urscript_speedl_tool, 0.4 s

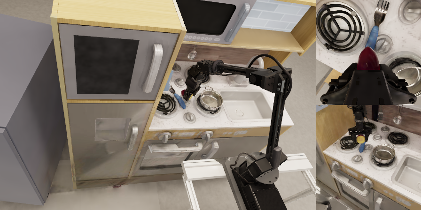R 288 687 602, 1 100 -2, 69 0 72, 38. Camera 767, 18 78 60, 97 -22 0

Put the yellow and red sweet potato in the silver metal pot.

speedl(in_tool([-0.080, 0.112, -0.017, 0.00, -0.01, 0.41]), a=5)
rq_move(255)
